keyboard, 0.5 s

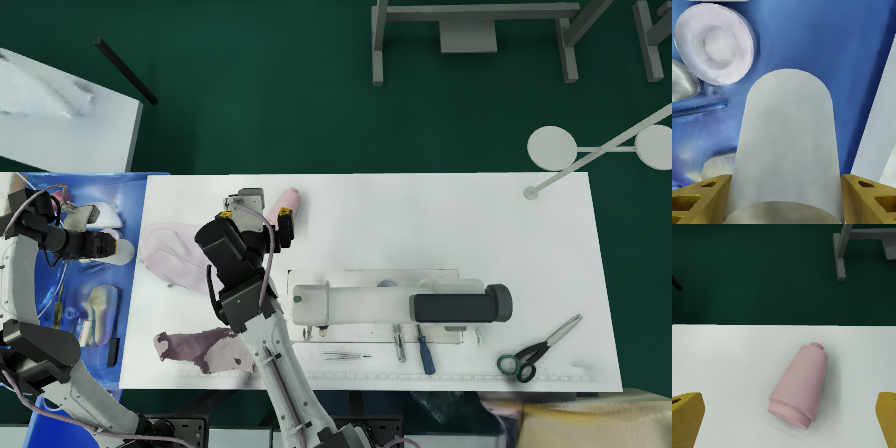R -177 707 182, -3 63 78, 100 2 3, 89. L -623 884 136, 3 100 0, 100 -3 9, 52. Camera 928, -3 98 22, 100 3 0

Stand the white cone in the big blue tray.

R> d21 f31 w18 k15 e6 j12 x1 L> f20 x40
